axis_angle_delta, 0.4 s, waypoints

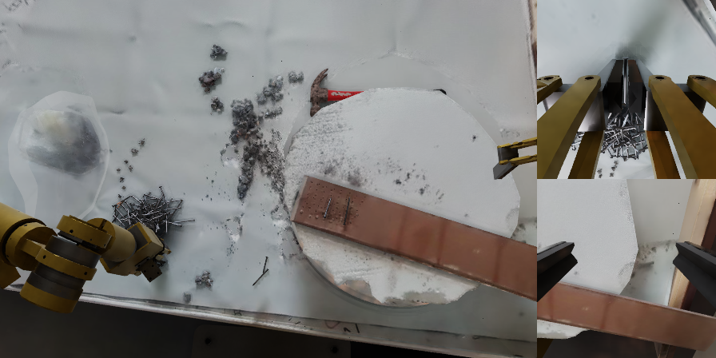R 432 -468 164, 0 1 -100, -1 -100 -1, 91. L 275 221 21, 9 7 -99, -64 77 -1, 5. Camera 123 -70 896, 36 8 -93, 6 -100 -6

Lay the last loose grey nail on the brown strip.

right position: 0.0 0.0 0.0
left position: 2.5 -7.0 13.2; rotation: -0.16 0.05 -0.99 16.6; gripper: 0.0
